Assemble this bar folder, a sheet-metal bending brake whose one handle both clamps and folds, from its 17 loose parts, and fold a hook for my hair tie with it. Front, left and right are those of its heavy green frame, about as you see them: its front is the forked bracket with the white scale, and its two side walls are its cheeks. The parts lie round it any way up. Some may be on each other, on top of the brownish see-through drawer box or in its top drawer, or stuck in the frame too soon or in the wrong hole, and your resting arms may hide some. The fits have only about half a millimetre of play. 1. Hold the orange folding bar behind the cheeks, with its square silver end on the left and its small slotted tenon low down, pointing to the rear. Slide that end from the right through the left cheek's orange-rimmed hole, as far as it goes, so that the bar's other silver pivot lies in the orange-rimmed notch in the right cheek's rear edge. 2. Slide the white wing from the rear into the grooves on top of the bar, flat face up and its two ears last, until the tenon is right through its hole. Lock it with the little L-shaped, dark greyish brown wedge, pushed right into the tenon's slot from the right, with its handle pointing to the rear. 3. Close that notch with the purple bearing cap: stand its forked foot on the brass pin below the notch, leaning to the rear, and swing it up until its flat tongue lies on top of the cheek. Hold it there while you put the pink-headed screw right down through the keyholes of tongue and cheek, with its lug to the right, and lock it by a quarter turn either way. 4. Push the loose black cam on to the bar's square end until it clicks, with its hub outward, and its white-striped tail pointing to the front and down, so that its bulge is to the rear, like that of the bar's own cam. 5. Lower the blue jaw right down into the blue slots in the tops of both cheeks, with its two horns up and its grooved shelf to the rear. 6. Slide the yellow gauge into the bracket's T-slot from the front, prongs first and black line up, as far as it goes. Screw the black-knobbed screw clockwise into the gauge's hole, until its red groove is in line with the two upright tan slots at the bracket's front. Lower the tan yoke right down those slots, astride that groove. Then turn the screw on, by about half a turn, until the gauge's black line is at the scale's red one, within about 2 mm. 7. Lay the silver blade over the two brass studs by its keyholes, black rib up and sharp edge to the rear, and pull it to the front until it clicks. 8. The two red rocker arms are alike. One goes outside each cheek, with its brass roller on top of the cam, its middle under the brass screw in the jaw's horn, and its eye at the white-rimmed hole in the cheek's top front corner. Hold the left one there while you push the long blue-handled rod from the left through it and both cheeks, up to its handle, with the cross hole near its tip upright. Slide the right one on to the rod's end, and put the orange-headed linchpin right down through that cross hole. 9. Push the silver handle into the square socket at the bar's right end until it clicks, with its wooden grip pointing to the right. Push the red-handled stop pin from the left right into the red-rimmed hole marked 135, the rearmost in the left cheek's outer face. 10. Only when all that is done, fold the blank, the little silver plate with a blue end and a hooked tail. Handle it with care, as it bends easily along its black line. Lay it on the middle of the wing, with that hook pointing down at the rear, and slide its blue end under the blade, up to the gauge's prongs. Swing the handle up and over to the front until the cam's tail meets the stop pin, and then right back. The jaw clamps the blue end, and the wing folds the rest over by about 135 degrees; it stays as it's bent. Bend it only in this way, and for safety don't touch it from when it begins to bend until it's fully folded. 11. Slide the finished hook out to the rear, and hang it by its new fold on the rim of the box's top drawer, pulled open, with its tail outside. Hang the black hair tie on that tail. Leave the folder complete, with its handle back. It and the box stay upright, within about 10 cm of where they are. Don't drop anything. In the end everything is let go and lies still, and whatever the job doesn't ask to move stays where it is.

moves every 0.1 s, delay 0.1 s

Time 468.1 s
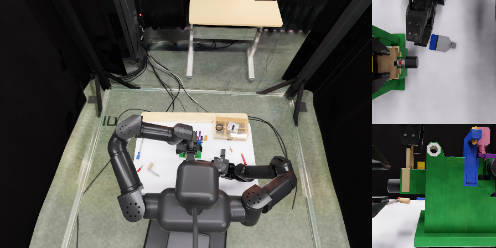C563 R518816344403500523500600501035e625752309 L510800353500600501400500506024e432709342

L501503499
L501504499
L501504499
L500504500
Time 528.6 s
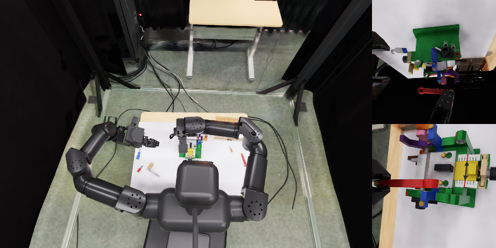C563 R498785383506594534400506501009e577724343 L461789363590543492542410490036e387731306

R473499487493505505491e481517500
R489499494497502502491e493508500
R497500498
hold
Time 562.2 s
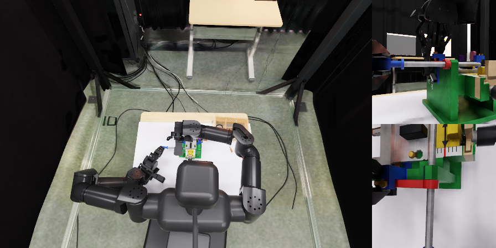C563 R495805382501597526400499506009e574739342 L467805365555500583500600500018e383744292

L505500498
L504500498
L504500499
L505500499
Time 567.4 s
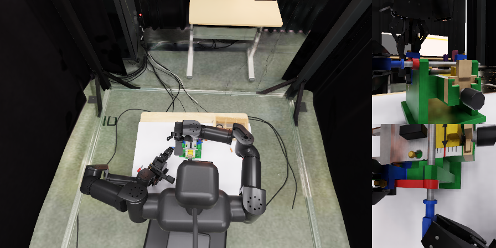C563 R495805382501597526400500506009e574739342 L482805364555500583500600500018e390752301

hold
L502500499
L503500499
L503500499
L503500500
L503500500
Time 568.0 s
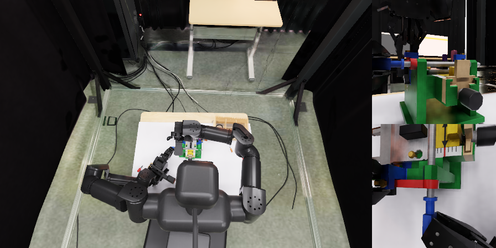C563 R495805382501597526400500506009e574739342 L483805364555500583500600500018e390752302

L503500499
L503500499
L504500500
L504500500
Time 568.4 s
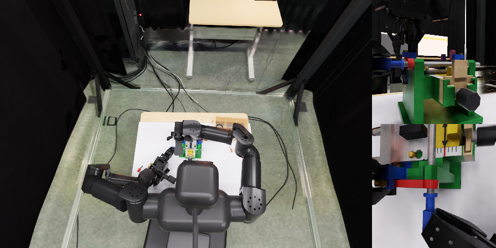C563 R495805382501597526400499506009e574739342 L484805364555500583500600500018e391753303

L503499499
L503500499
L503500500
hold
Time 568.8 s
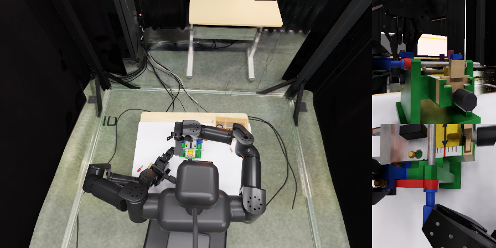C563 R495805382501597526400499506009e574739342 L485805364555500583500600500018e391754303

hold
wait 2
R500500500501500500514
R500500500501500500507
R500500500500500500505
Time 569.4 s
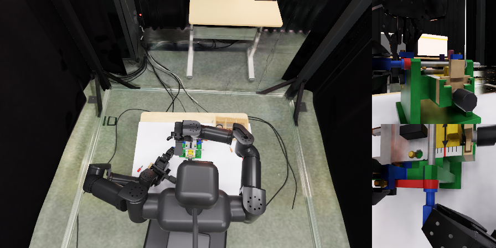C563 R495805382501596527400500506016e574739342 L485805364555500583500600500018e391754303

hold
hold
hold
R499494498
R499489497
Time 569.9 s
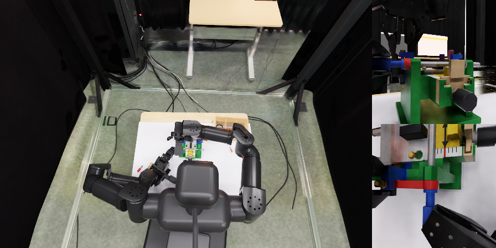C563 R495804382502597526400500506016e574739342 L485805364555500583500600500018e391754303

R499485497
R499485498
R507477497
R514469496
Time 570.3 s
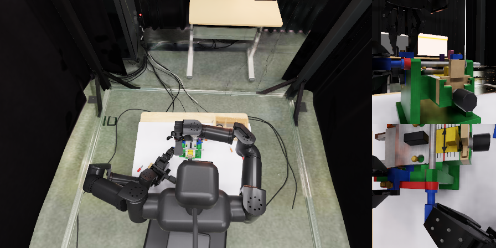C563 R496799380502597526400500506016e575737342 L485805364555500583500600500018e391754303

R518464497
R518464496e521473499
R518464496e521470498
R520463498
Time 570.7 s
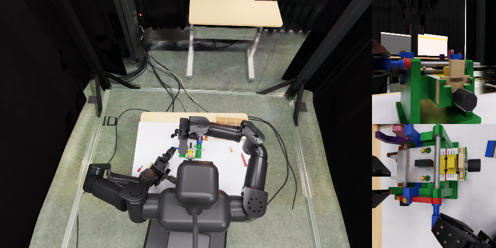C563 R502787378501597525400499506016e583731341 L485805364555500583500600500018e391754303

R512478499
R503491500
hold
hold
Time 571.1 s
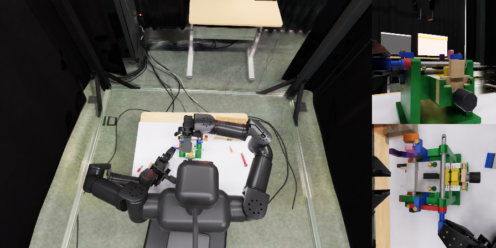C563 R507780378501596526400500506016e588725341 L485805364555500583500600500018e391754303

R503501503e502499499
R515506512503498499500e511496497
R533514522506496498500e523493493
R553521528507495497500e534490488
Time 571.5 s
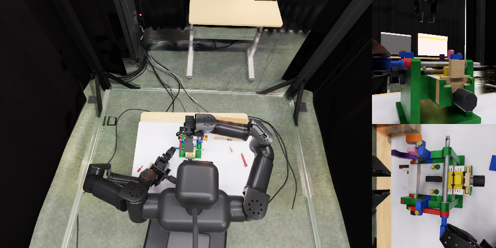C563 R512782382500595530400500502016e593724339 L485805364555500583500600500018e391754303

R570527527506493495500e542488482
R585532520504491494500e547487476
R597536507500491493500e550488470
R605539490495492493500e550490464
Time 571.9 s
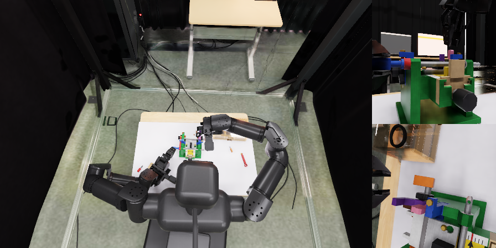C563 R538793389501593536401505490016e607720332 L485805364555500583500600500018e391754303

R606541472490493495500e548492460
R602540455486495497500e544495457
R592537442483497499500e538498457
R576531436483499501500e531501459
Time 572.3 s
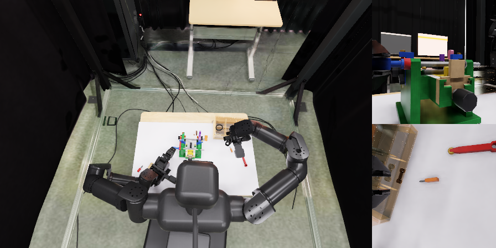C563 R578809376502598521403507479016e625718316 L485805364555500583500600500018e391754303

R560525438484500502500e524503464
R541518449487501502500e517503473
R523510469492501501500e509502483
R508503488e504500493
